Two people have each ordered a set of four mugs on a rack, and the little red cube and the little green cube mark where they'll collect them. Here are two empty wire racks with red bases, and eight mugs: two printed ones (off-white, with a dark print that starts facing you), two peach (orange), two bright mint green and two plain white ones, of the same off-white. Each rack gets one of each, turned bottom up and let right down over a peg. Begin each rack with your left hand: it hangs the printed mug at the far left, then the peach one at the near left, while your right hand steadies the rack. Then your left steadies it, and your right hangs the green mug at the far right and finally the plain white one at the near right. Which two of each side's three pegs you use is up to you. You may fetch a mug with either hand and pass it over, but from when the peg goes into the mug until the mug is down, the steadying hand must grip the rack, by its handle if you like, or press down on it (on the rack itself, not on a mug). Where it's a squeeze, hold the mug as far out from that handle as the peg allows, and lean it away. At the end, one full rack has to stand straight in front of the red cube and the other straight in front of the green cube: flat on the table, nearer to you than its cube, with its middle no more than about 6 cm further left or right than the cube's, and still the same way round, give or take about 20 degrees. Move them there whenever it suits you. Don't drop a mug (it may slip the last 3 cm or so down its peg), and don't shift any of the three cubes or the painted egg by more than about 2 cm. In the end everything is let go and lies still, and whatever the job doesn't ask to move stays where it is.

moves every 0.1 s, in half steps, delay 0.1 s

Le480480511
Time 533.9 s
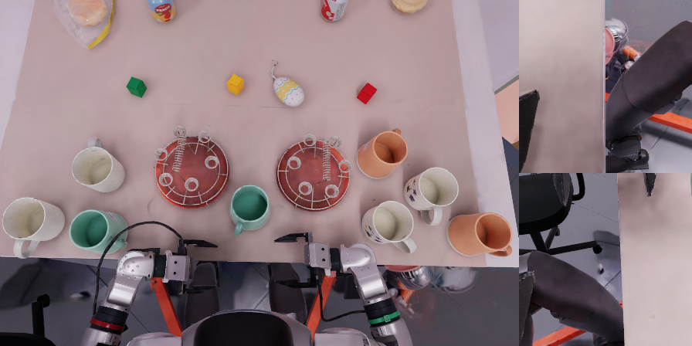C575 R511702251403525496499511599084e568683207 L479710247592540500499503400084e427681203

Le466458525
Le466456528
L506496499
L504498501
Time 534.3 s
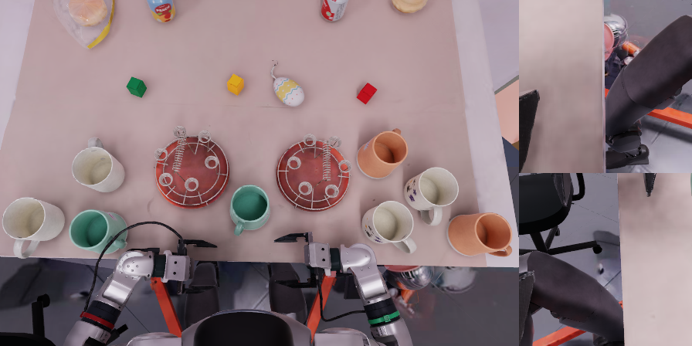C575 R511702251403525496499511599084e568683207 L479711247591541500498503400084e422676206

hold
L496500502
hold
hold
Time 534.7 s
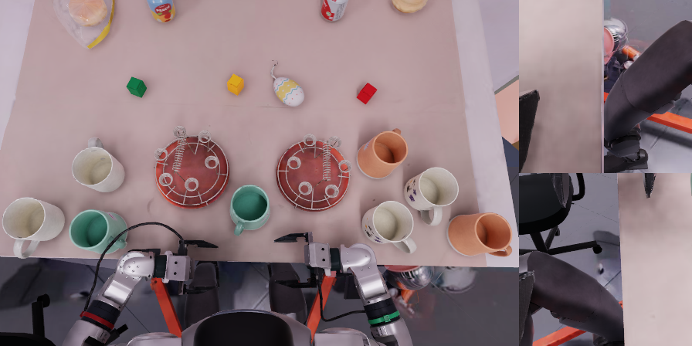C575 R511702251403525496499511599084e568683207 L479711247592540500499503400084e422675207

hold
hold
hold
L498474503
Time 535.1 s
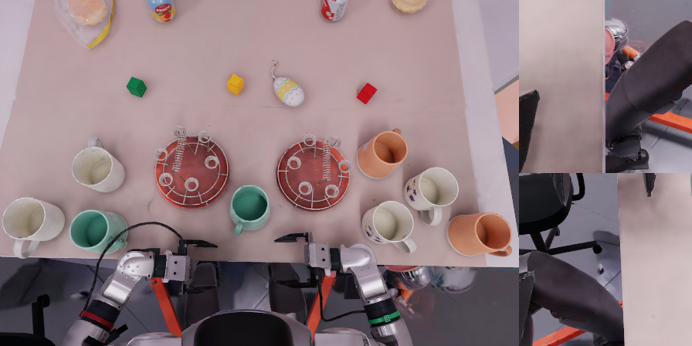C575 R511702251403525496499511599084e568683207 L479710247592540500499503400084e421674207

L495448507501498503500
L503418517502494501500
L513400524504490498500
L522418545512480494500
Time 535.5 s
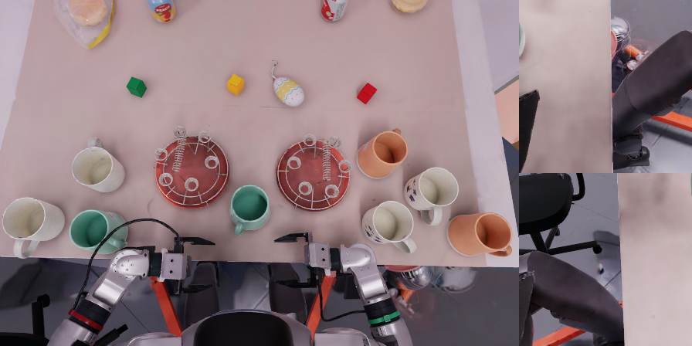C575 R511702251403525496499511599084e568683207 L478701249591541502501504400084e419669208

L527442563517474493500
L522468556515476493500
L518474559515474496500
L519474564516470494500
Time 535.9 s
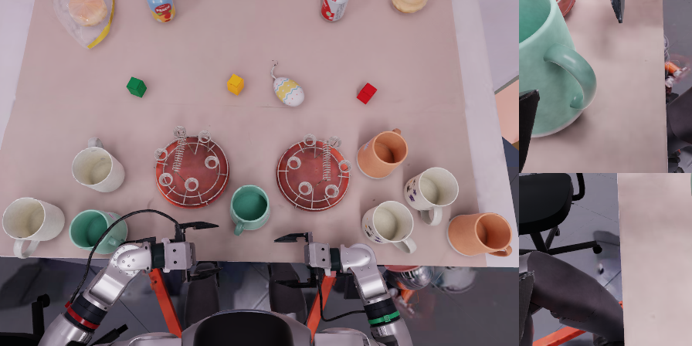C575 R511702251403525496499511599084e568683207 L483691258591537518514513402084e418666210

L517478553513476495500
L511478554512476494500
L510472563515470493500
L508476552511476495500
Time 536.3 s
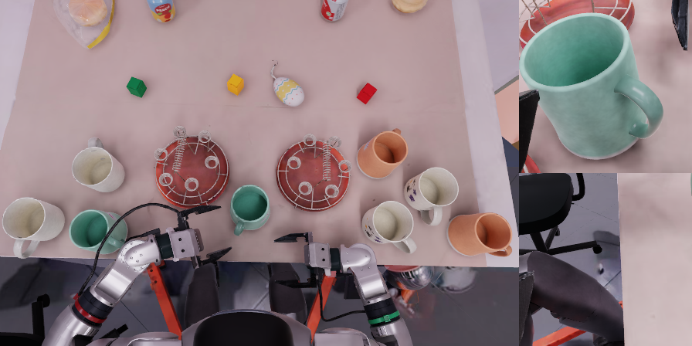C575 R511702251403525496499511599084e568683207 L486686269588531536530521407084e419670214

L502472553509472494460
L496462565510466490460
L490452574509460487473
L480452574506458487492
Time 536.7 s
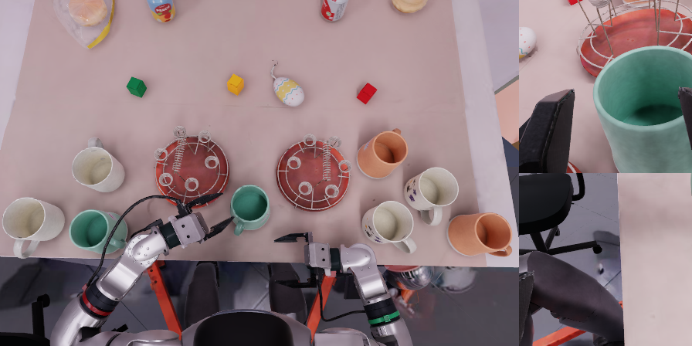C575 R511702251403525496499511599084e568683207 L487681278583524551545525414050e420672217

L471454570502456487500
L467454569500456486500
L459456562496456488500
L455458559494456488500
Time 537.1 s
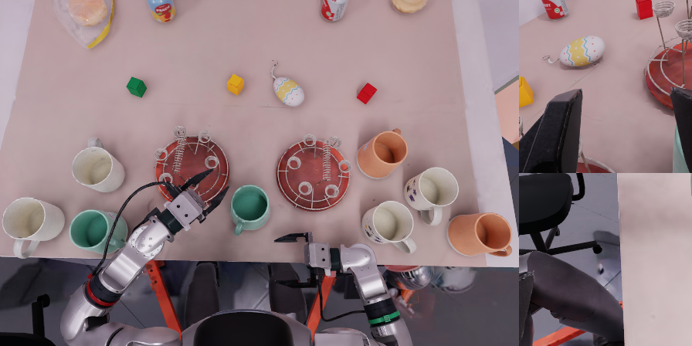C575 R511702251403525496499511599084e568683207 L482671292567516573570521431042e423674224

L450464551489456488500
L448468544489458485500
L445476537484460484500
L447480531483462483500
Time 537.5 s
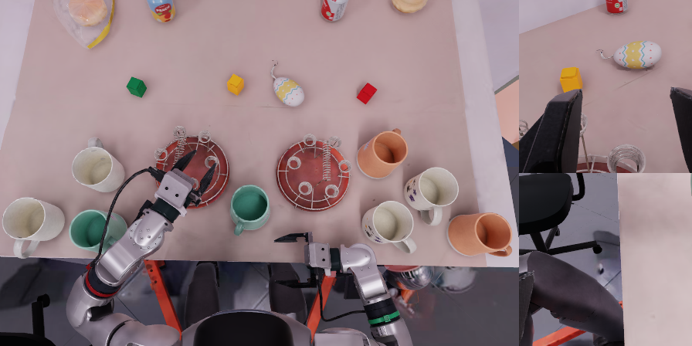C575 R511702251403525496499511599084e568683207 L475665300548516586586511450042e424674230

L451486522480464479500
L453492516478468475500
L458498508478472472500
L463502501477476470500
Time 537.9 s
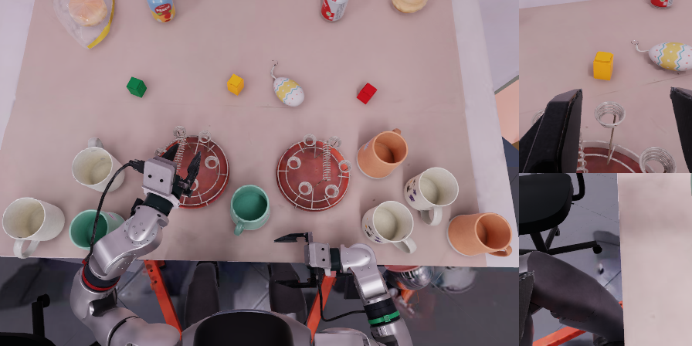C575 R511702251403525496499511599084e568683207 L467664303532523592595494468042e425674233

L469508496478482468500
L471512492480486469500
L477508494485488475500
L483504496489492480500
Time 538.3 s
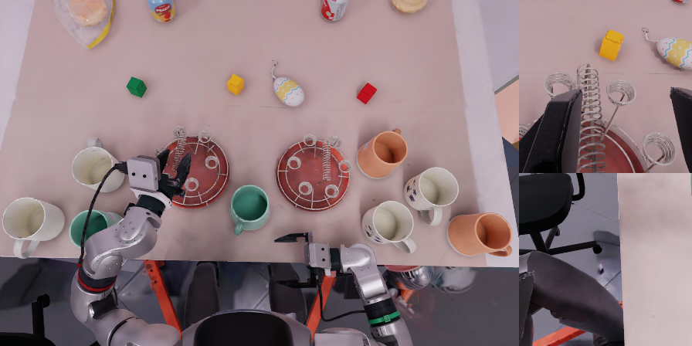C575 R511702251403525496499511599084e568683207 L462667302527531591595475480042e425674232

L485504497493494483500
L485506497494494484500
L485504497494494484500
L485504497493494485500
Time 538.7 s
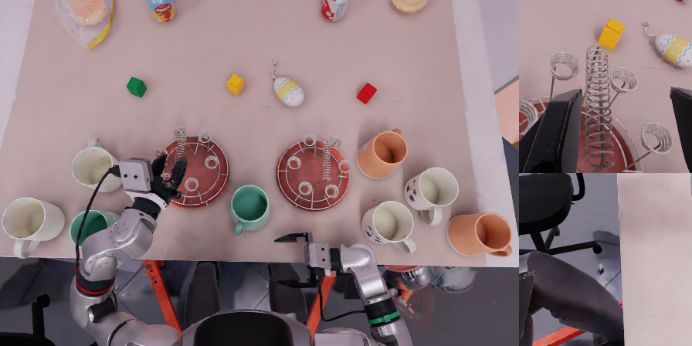C575 R511702251403525496499511599084e568683207 L461668300528534590592464485042e425676229

L487504498496494488500
L490500500498496492500
L493496503
L496494502
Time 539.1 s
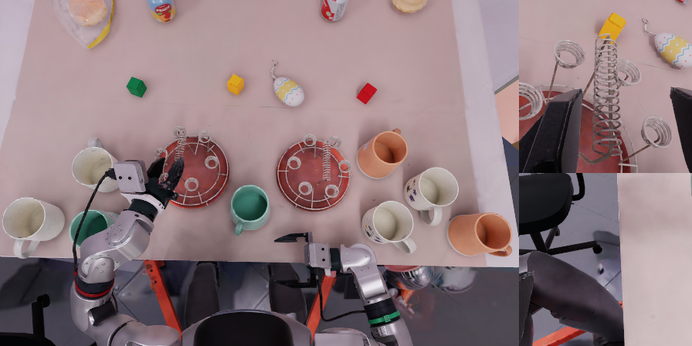C575 R511702251403525496499511599084e568683207 L459670300528535589590458488042e425676228

L493496503
L493496503
L495496504
L496498502
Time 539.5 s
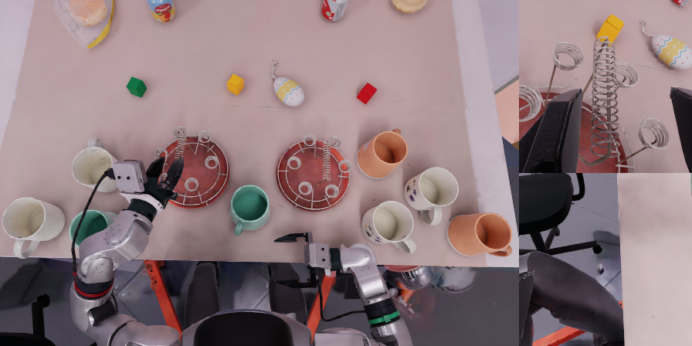C575 R511702251403525496499511599084e568683207 L459669300529535589590457488042e425676228

hold
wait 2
L502510511501498506500
L507522522503498509500
L510534531501498513500
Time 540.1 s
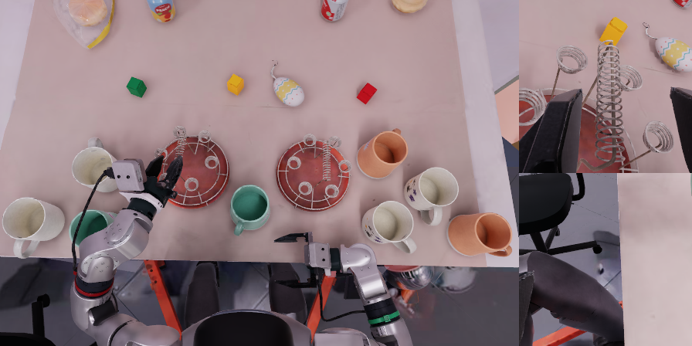C575 R511702251403525496499511599084e568683207 L459670301527534590590459489042e425677228

L512536532501498513500
L511532530500498510500
L509524526
L508516523
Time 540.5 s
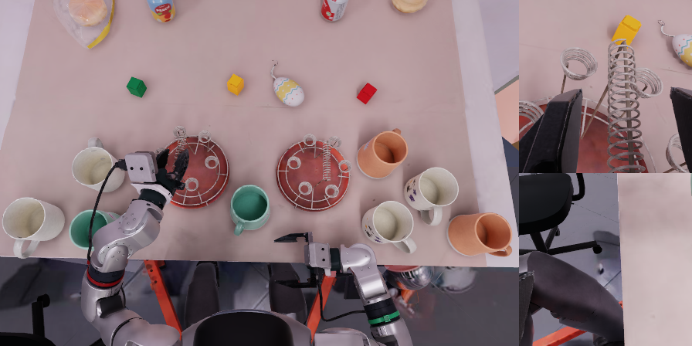C575 R511702251403525496499511599084e568683207 L460675306523536591593465490042e428678231

L508510520
L510510517
L509508516
L510506514
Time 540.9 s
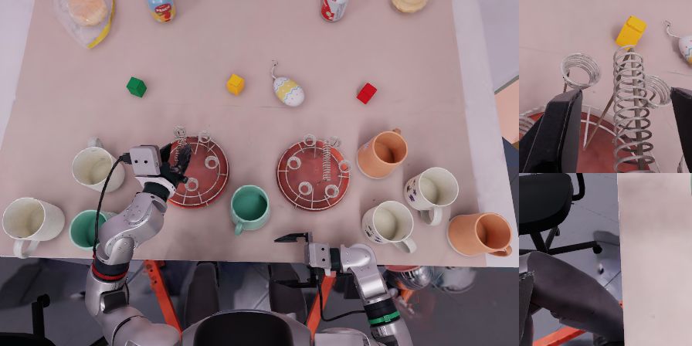C575 R511702251403525496499511599084e568683207 L461677310523536591593466490042e430679234

L510504514
L511504512
L509502508500502500460
L508500503501502498460
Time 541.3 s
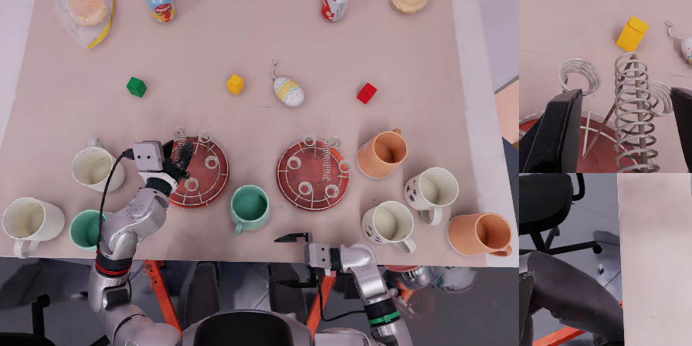C575 R511702251403525496499511599084e568683207 L461678312522536590593466491034e430679235

L507498500501502498474
L503500499500502500486
L503500499500502500486
L503500499500502500486e508506503
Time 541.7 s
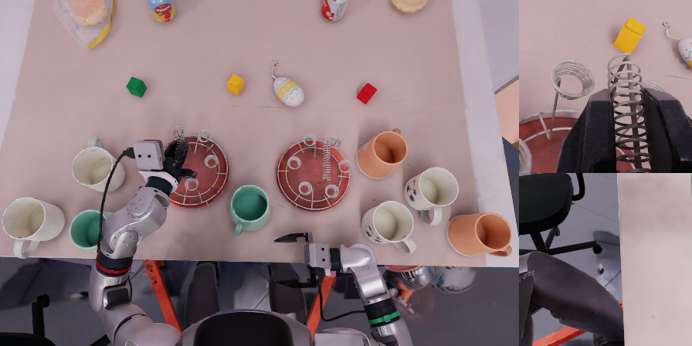C575 R511702251403525496499511599084e568683207 L462678312523536590593465490014e431679235

Le508508503
hold
hold
hold
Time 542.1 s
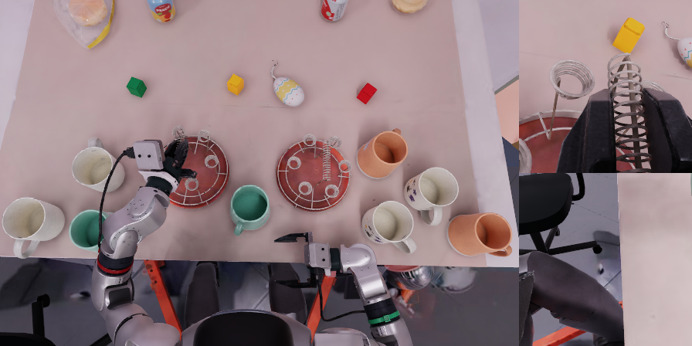C575 R511702251403525496499511599084e568683207 L462678312524536590593465489014e431679236

L503492499
L501484498
L497472498
L494458498
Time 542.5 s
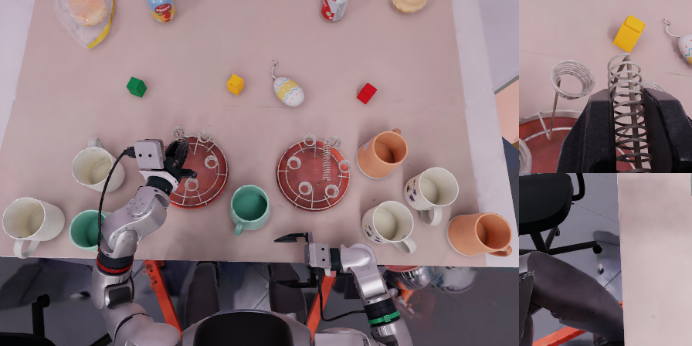C575 R511702251403525496499511599084e568683207 L462677312524537590594467489014e431679236

L476460493505486496490
L459472486505472496490
L465482480505462496490
L479482481506458495490
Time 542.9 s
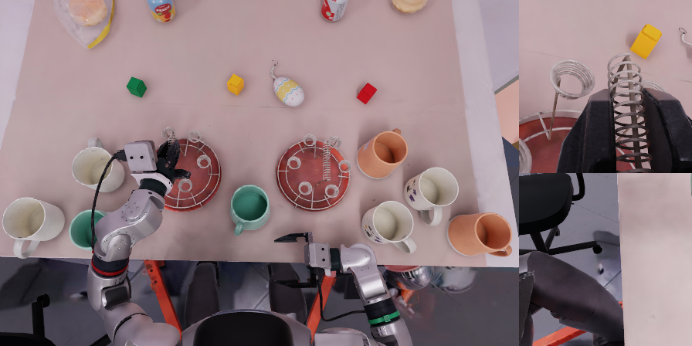C575 R511702251403525496499511599084e568683207 L457674310513538591595468500014e431679236

L499484473506460495490
L507490466504462498490
L507492473503474499490
L506502480503486499490
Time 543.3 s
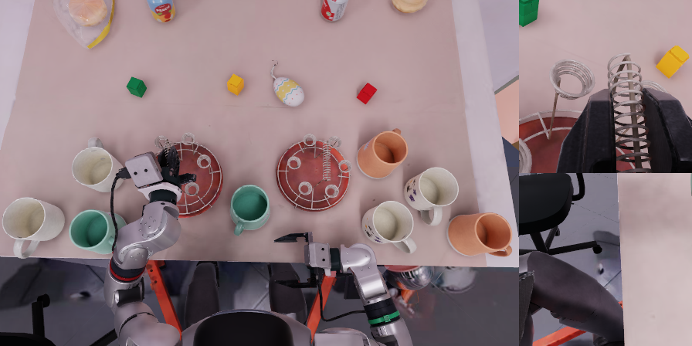C575 R511702251403525496499511599084e568683207 L457672305493536593592466520014e436683236

L507508486503494499490
L512512486
L508506491
L506506495
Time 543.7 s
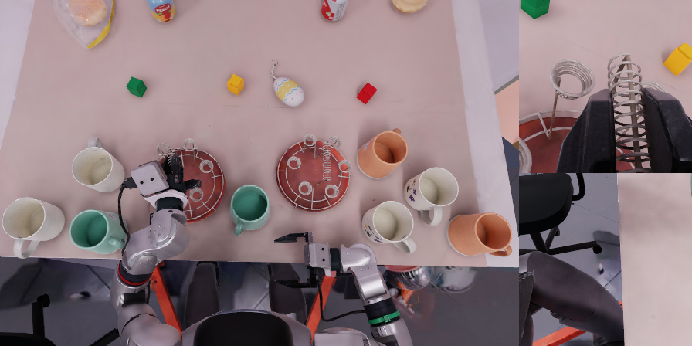C575 R511702251403525496499511599084e568683207 L458674303489536592591467524014e438686235

L506508499
L506512499
L504512501
L504510501
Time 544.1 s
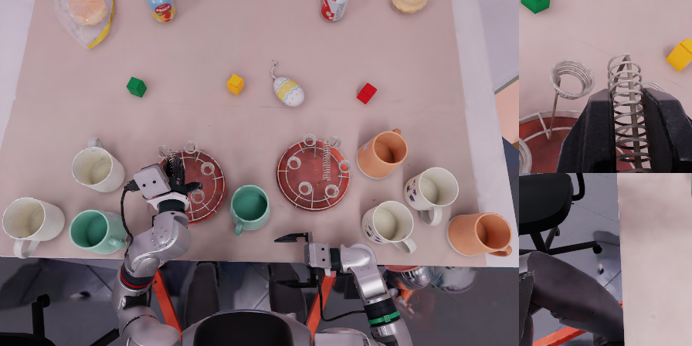C575 R511702251403525496499511599084e568683207 L458677302488536592591467524014e438687233

L504502501
hold
hold
hold
